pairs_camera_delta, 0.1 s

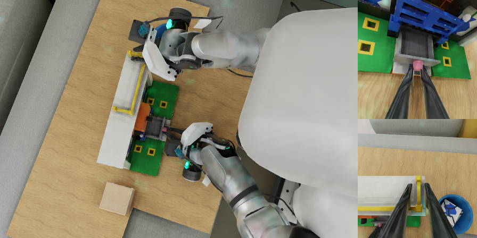R -81 -129 790, -74 -5 67, 23 -96 18, 16. L -25 27 929, -74 -32 59, 21 -94 -26, 10. Camera 955, 0 -18 -98

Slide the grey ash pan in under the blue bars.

R: grip=+1 | L: position x=-6 y=-1 z=+0 rotation rx=-0.1 ry=+0.1 rz=+0.0 grip=-10
